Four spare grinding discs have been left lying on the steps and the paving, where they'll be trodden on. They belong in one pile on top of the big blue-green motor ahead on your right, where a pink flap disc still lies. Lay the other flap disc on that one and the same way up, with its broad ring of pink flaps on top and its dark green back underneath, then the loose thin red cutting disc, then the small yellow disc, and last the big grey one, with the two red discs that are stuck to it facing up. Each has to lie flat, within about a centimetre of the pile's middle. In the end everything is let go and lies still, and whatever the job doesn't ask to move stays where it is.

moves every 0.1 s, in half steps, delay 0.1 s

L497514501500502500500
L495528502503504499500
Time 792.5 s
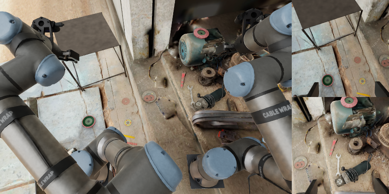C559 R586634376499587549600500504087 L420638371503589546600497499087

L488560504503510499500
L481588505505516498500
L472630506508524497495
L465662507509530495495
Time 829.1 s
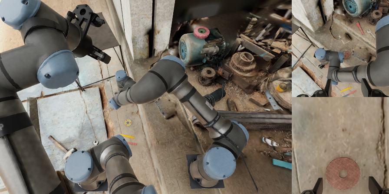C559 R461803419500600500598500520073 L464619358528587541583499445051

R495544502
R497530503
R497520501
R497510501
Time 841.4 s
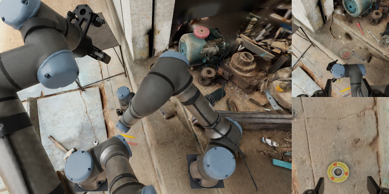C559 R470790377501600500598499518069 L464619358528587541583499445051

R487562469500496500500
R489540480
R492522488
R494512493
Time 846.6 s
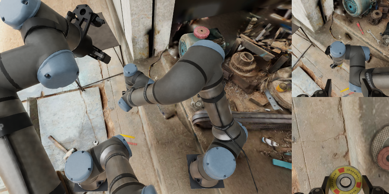C559 R483758396501600500599499513055 L464619358528587541583499445051

R628356621500508500490
R631358620500506500490
R632358621502506501490
R632358621502506501490
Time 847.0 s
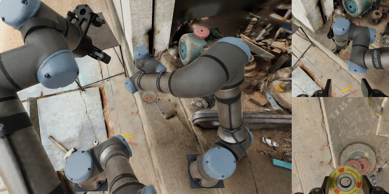C559 R498741411501600499600499510055 L464619358528587541583499445051

R634358621502508501490
R634358621502508501490
R634358621500508500490
R635358619500508500490
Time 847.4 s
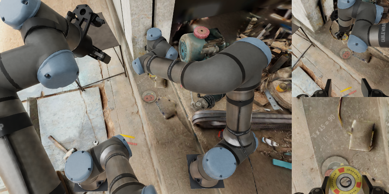C559 R514724425501600500600499507055 L464619358528587541583499445051

R635356619500508500490
R637360620502508501490
R640366624502508501490
R645382626500508500490
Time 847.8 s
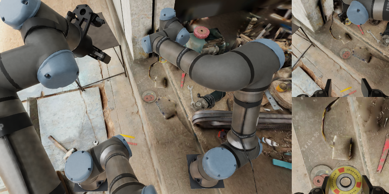C559 R530708440501600500600499504055 L464619358528587541583499445051

R651392628500508500490
R659410629500508500490
R665424631500508500490
R671444632500508500490
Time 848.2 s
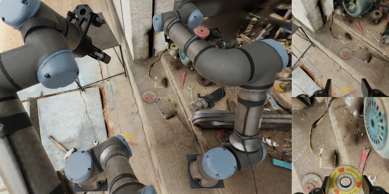C559 R548694455501600500600499500055 L464619358528587541583499445051

R677460634500506500490
R677474632500506500490
R677484632500506500490
R667490621500506500490
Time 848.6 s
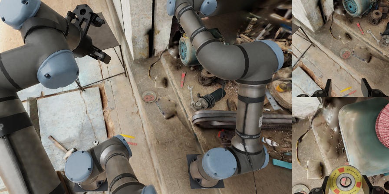C559 R568689471501600500600499497055 L464619358528587541583499445051

R655494612500506500490
R632508595500506500490
R612520580
R579536556
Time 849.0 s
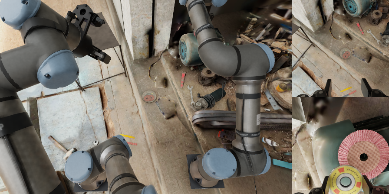C559 R587688486501600500600499495055 L464619358528587541583499445051

R554546537
R531544519
R517538511
R509526506
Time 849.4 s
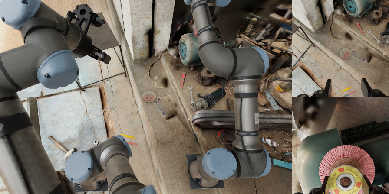C559 R594693491501600499600499494055 L464619358528587541583499445051

R506518502
R504510502500500500514
R502506501500500500510
R502502501500500500510
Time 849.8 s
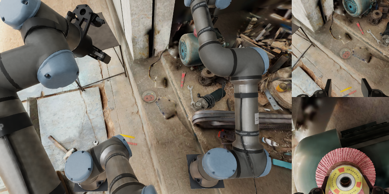C559 R595695491501600499600499494055 L464619358528587541583499445051

R502502501500500500510
R502500501500500500509
hold
hold
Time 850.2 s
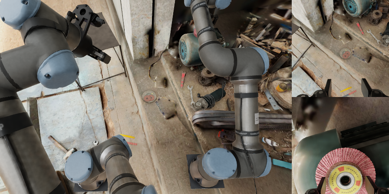C559 R595696491501600499600499494064 L464619358528587541583499445051

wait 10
R498488499
R498476499
R483460489500498500500
R470448477500496500500
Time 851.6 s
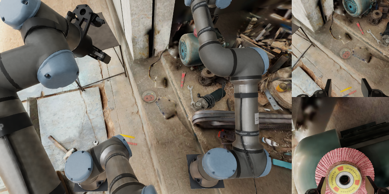C559 R595694491501600499600499494064 L464619358528587541583499445051

R439456454500490500494
R411462432502484501494
R380476406502478501488
R357486388502474501488
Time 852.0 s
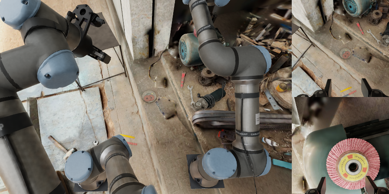C559 R589690487501600499600499497063 L464619358528587541583499445051

R342496373502470501485
R335502364502468501488
R335518360500466500485
R336532356500466500488
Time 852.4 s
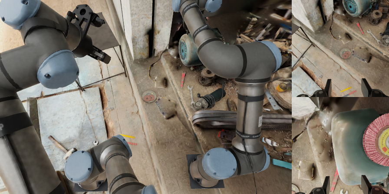C559 R571689473501600500600499509051 L464619358528587541583499445051

R344556357500466500484
R352574358500464500487
R365598363500464500484
R377618368502464501487
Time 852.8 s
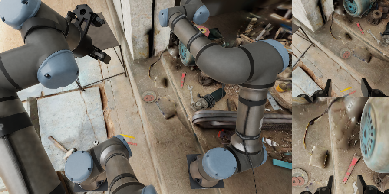C559 R552695456501600499597499523039 L464619358528587541583499445051

R389636373502466501485
R401650378502466501488
R408658381500468500486
R412662382500468500489
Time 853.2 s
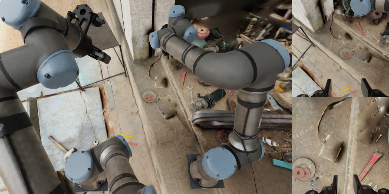C559 R538711441501600500593500537026 L464619358528587541583499445051

R414664383500468500485
R415664384500468500488
R420662390500468500486
R424656394500470500489
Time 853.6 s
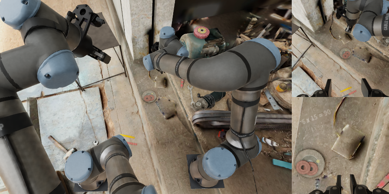C559 R527731427501600500587500549015 L464619358528587541583499445051

R431640405500472500489
R438626414500476500492
R448606427499480502492
R456588439499482502495
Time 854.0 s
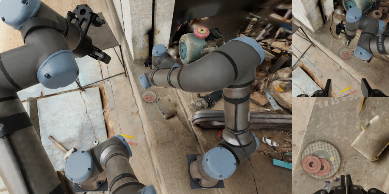C559 R519749415501600500581500559005 L464619358528587541583499445051

R468568452499486502495
R474550463500490500500
R484532476500494500500
R489518485
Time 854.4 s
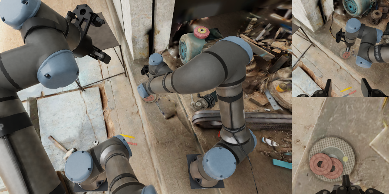C559 R514757409500600500577500564000 L464619358528587541583499445051

R495510491
R497506497
R497502497
hold
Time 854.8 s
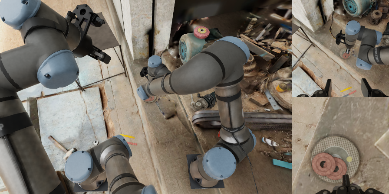C559 R514759408500600500576500565000 L464619358528587541583499445051

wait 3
R505506509
R511512520
R522524541
R534534561500498500500
R538542567
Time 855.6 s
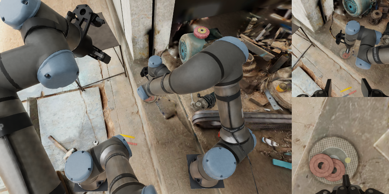C559 R515761410500600500576500565000 L464619358528587541583499445051

R538548567
R531550556
R523550544
R513546527
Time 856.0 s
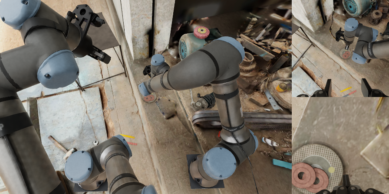C559 R519766417500600499576500565000 L464619358528587541583499445051

R505542515
R497530503
R490520494
R482510486
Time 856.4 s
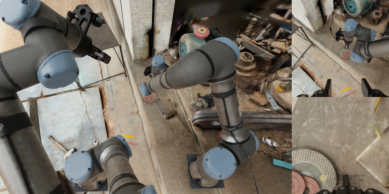C559 R520771419500600499576500565000 L464619358528587541583499445051

R475506481
R466504471
R460502465
R452500459
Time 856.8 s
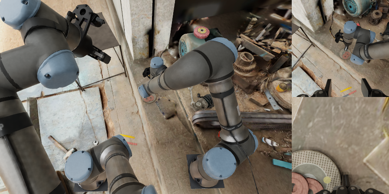C559 R517772417501600500576500565000 L464619358528587541583499445051

R445498454
R452498459
R458498466
R470498477
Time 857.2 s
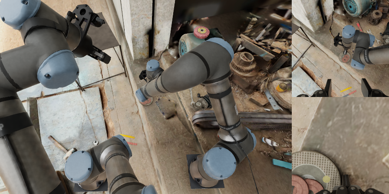C559 R511773412501600500576500565000 L464619358528587541583499445051

R482498486
R490498494
R494498498
R496496498
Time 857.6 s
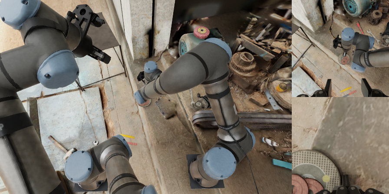C559 R509773410501600500576500565000 L464619358528587541583499445051

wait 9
R504488502
R503476503
R501462503
R497452503
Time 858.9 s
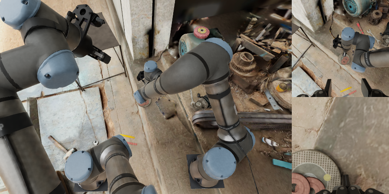C559 R508771410500600500576500565000 L464619358528587541583499445051

R487454499504510491514
R481460499508518481500
R460466492514536465510
R443472486520548452510
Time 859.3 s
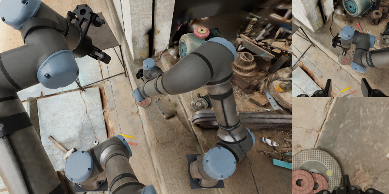C559 R507766410504600500578497563003 L464619358528587541583499445051

R423476477524562436511
R408478471527572427500
R399482468530578421512
R395482466531580418515
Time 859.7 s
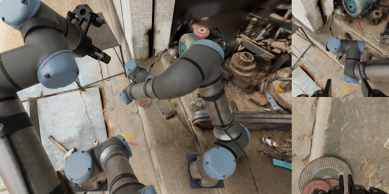C559 R499763407528596504587472541012 L464619358528587541583499445051

R402490471530576420516
R409498474528570421512
R423510482520556419509
R434520486512544416505
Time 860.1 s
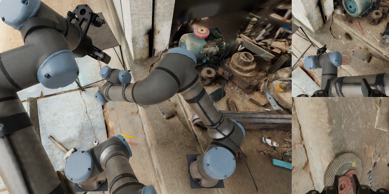C559 R487762404560580500580441508026 L464619358528587541583499445051

R449526492505532424500
R461528495500524431500
R473524498498518445500
R481522499499512459500
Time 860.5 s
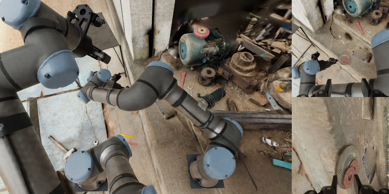C559 R480764403581558490558418495029 L464619358528587541583499445051

R489516500500508474500
R494512500500504485500
R498508499499502491500
R498506499
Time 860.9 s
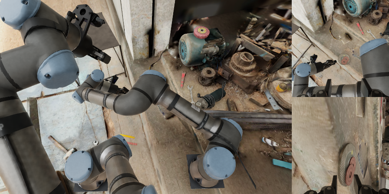C559 R478766403588546487546411493029 L464619358528587541583499445051

R500506500
R500504500
R500504500
R500504500
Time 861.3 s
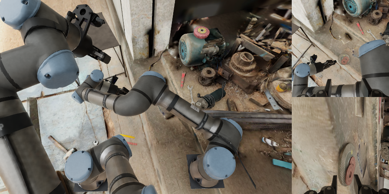C559 R478766403588545487545411493029 L464619358528587541583499445051

R500504500
R501504498
R501504498
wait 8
R506510500500500496500
R511518500498500488500
R520528499497500481500
R528534500497500475500
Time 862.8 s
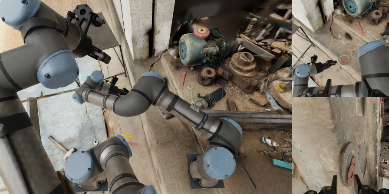C559 R479768402589543486543410494029 L464619358528587541583499445051

R539530499497500480500
R547526495498500484500
R556518495499500491500
R561512492
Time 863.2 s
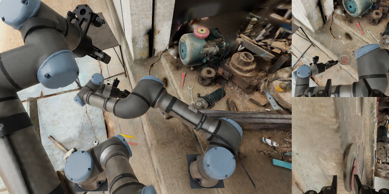C559 R483772402593535486535406495029 L464619358528587541583499445051

R549494496
R535478499
R522462500500500500491
R510452502500500500491
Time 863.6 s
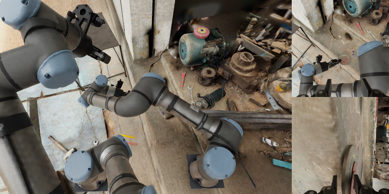C559 R489772401593533486533406495029 L464619358528587541583499445051

R501450503500500500486
R498452504500500500486
R498464504500500500474
R498474504499500502479
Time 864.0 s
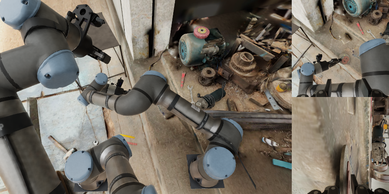C559 R490767401593533486533406495019 L464619358528587541583499445051

R499482502499500502481
R499488502499500502484
R499492502500500500491
R499494502502500501494
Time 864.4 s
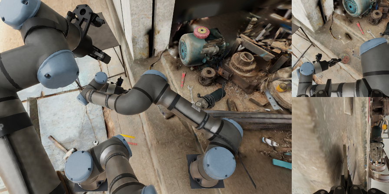C559 R490765401593534486533406495006 L464619358528587541583499445051

R499494502502500501494
R499494502502500501494
R499494502
R498494504
R498494504
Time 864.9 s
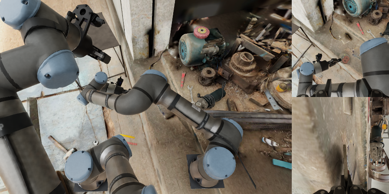C559 R490765401593534486533406495006 L464619358528587541583499445051

R499496502
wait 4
R499486502
R499474502
R501442507
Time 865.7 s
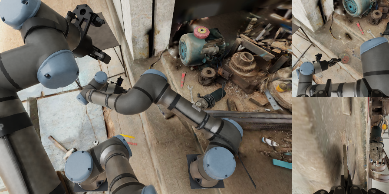C559 R490764401593534486534406495006 L464619358528587541583499445051

R504414510
R518378525
R530350538498496499494
R553338560498486499494
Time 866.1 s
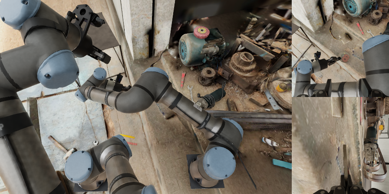C559 R490755402593534486534406495006 L464619358528587541583499445051

R574334579499478497494
R596342599499470497494
R609352613499466497494
R619360622501464498494
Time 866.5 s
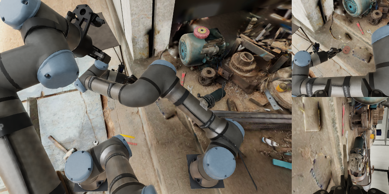C559 R498735411594534493533406498006 L464619358528587541583499445051

R625368628501464498494
R627370629501462498494
R628372632501462498494
R628372632501462498494
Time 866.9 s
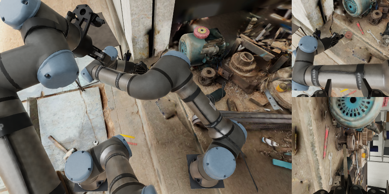C559 R512719426594533508533406503006 L464619358528587541583499445051

R628374632501462498494
R629374630502464496494
R629372630500464496494
R632376631500464496494
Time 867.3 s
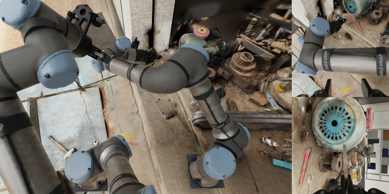C559 R528704443592532523532405508006 L464619358528587541583499445051

R634378632500464496494
R643390631502468494494
R652402631503470493494
R663424626505478487494
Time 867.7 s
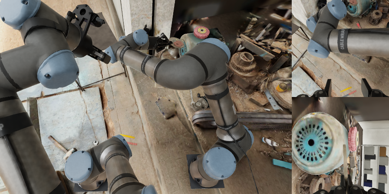C559 R543690459588531537529405512006 L464619358528587541583499445051

R673442622507482483494
R673464611506488485494
R670482603505492489494
R655498586502496494494
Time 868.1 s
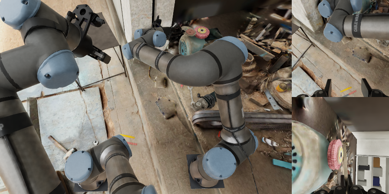C559 R563682474585526545523404512006 L464619358528587541583499445051

R642512575500498500494
R616526560
R595534547
R570542535
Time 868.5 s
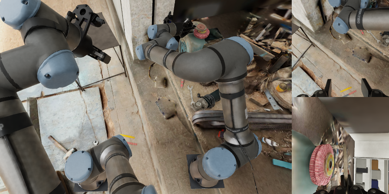C559 R580683484585525546522403512006 L464619358528587541583499445051

R550546525
R532540517
R518534509
R509522506494500509514
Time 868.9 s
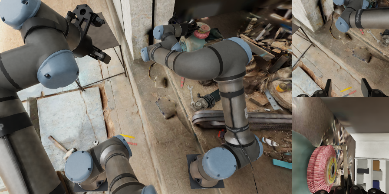C559 R587687487585525546522403512006 L464619358528587541583499445051

R503512503490500515509
R499510502487500523514
R498508499484502528514
R494512498484502528511
